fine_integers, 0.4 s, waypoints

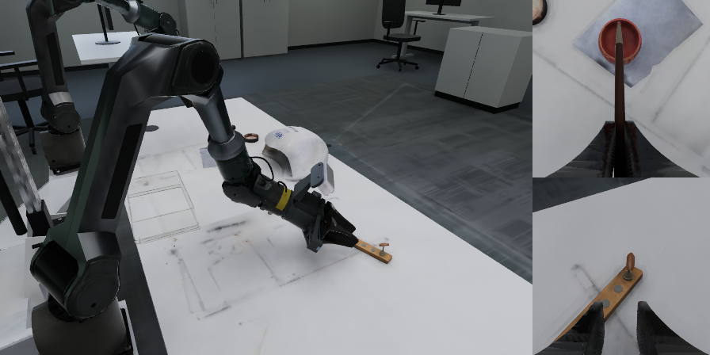R 434 -294 45, 71 -54 -46, -59 -81 2, 22. L 340 323 143, 17 -26 -95, -82 -57 0, 6. Camera 58 -661 458, 42 76 -50, 88 -48 0
43367,-29421,4460,23102,-7389,13906,2171,33958,32344,14271,26218,-13774,4183,603

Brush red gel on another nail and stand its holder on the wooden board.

40495,-25259,5167,25424,-3417,15619,2282,33949,32348,14285,26218,-13775,4180,0
